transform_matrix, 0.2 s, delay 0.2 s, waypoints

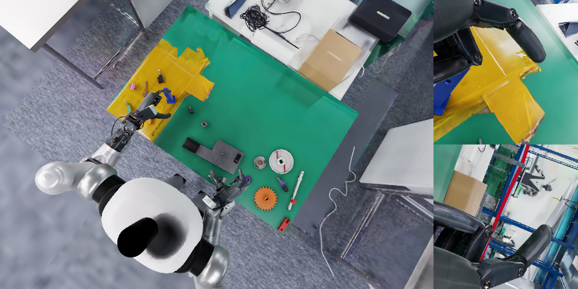R 319 -105 350, 66 72 22, 53 -65 55, 104, tips 105 101 75, 61 171 146, 33 96 74, 11 104 76, -12 113 68. L 411 294 206, 63 -69 -36, -75 -41 -51, 97, tips 63 -103 115, -2 -175 153, -10 -96 73, -31 -98 75, -50 -97 68. Camera 291 -68 1117, 11 7 -99, 59 -80 1
right matrix: -0.536 0.530 0.657 0.319 0.246 -0.646 0.722 -0.105 0.807 0.549 0.216 0.350; gripper: 0.104; thumb: 0.105 0.101 0.075; index: 0.061 0.171 0.146; middle: 0.033 0.096 0.074; ring: 0.011 0.104 0.076; little: -0.012 0.113 0.068
left matrix: -0.206 -0.751 0.627 0.411 -0.593 -0.413 -0.691 0.294 0.778 -0.514 -0.360 0.206; gripper: 0.097; thumb: 0.063 -0.103 0.115; index: -0.002 -0.175 0.153; middle: -0.010 -0.096 0.073; ring: -0.031 -0.098 0.075; little: -0.050 -0.097 0.068

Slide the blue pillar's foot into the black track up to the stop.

left matrix: -0.080 -0.738 0.670 0.426 -0.679 -0.452 -0.579 0.359 0.730 -0.501 -0.465 0.201
